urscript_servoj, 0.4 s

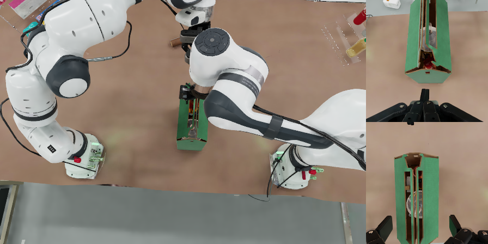R joints 12 -18 55 -110 13 100 65, 131 -33 390, 1 -3 -100, -1 -100 3, 90. L joints -43 28 -13 -71 -16 83 127, 310 -19 351, -45 -1 -89, 1 100 -2, 0. Camera -145 23 1114, 26 0 -96, 5 -100 1
servoj([0.2167, -0.3083, 0.9670, -1.9272, 0.2206, 1.7500, 1.1396]) # right
rq_move(2) # right
servoj([-0.7506, 0.4837, -0.2277, -1.2348, -0.2753, 1.4404, 2.2089]) # left
rq_move(255) # left

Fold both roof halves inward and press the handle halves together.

servoj([0.2024, -0.2431, 1.0030, -1.8937, 0.1936, 1.7814, 1.1855]) # right
rq_move(1) # right
servoj([-0.7666, 0.5059, -0.2229, -1.1870, -0.2386, 1.4237, 2.2053]) # left
rq_move(254) # left
